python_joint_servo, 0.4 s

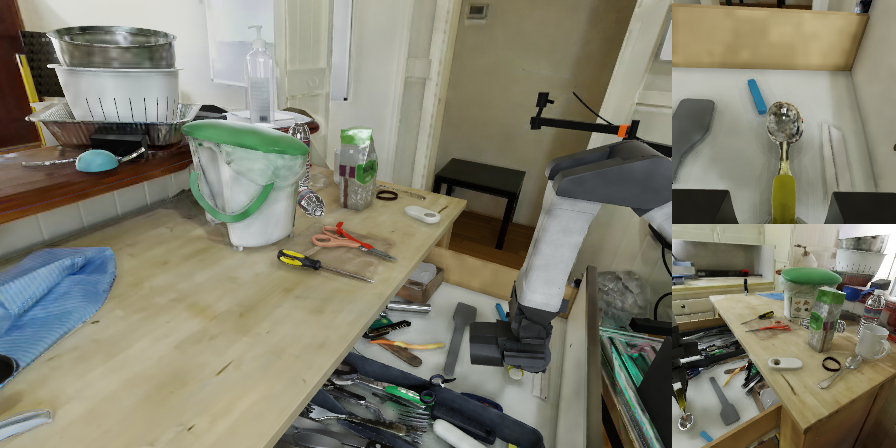R joints -3 142 53 -15 59 107, 250 -136 -167, -17 -85 -50, -98 19 0, 17. Camera 473 536 412, 22 -87 -44, -96 -27 4
arm.servo_j([-0.046, 2.486, 0.930, -0.268, 1.027, 1.860])
arm.gripper.move(0.017)

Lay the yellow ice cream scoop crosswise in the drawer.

arm.servo_j([-0.046, 2.537, 0.952, -0.252, 1.019, 1.872])
arm.gripper.move(0.035)
